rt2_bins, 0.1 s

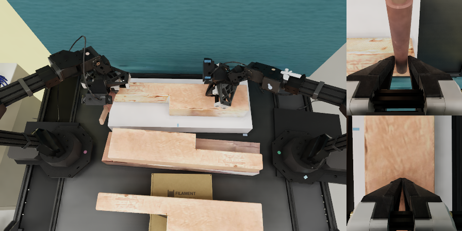R 194 -87 154, 3 50 -87, 100 -2 3, 0. L 183 255 180, -5 0 -100, 0 100 0, 18. Camera -182 29 915, 35 1 -94, 2 -100 0

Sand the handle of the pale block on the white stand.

0 128 128 128 129 128 128 255 129 129 127 128 153 128 255
